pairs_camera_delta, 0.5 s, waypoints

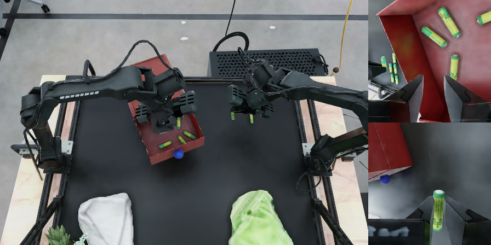R 173 -41 1011, -60 33 73, 80 26 54, 9. L -19 -18 902, 45 34 82, -89 19 41, 21. Camera 1037, -1 -42 -91

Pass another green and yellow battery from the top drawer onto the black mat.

R: position x=+96 y=+1 z=+86 rotation rx=-0.2 ry=+26.0 rz=-11.9 grip=-9 | L: position x=+0 y=+8 z=+18 rotation rx=+1.4 ry=-14.1 rz=+4.4 grip=+1
